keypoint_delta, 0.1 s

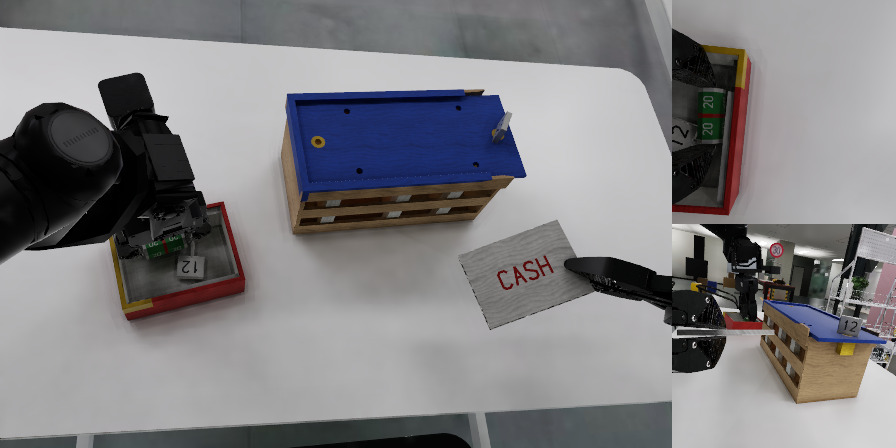R 404 599 268, -90 26 34, 31 94 11, 6. L -102 711 310, -5 99 14, 92 -1 39, 53. Camera 735, 15 88 45, 98 -17 0

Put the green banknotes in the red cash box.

R489501499502506501499495500 L500500500512500505488500495
